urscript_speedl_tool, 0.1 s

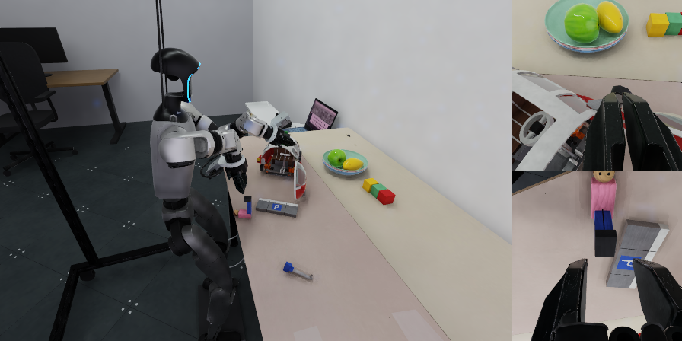R -37 470 656, 25 97 -4, 13 1 99, 31. L 138 415 860, 85 48 22, 27 -4 -96, 4. Camera 587, 0 53 85, 100 0 0

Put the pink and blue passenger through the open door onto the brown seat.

speedl(in_tool([-0.004, -0.003, 0.059, 0.00, 0.00, 0.00]), a=5) # right
rq_move(157) # right
speedl(in_tool([0.000, 0.000, 0.000, 0.00, 0.00, 0.00]), a=5) # left
rq_move(243) # left
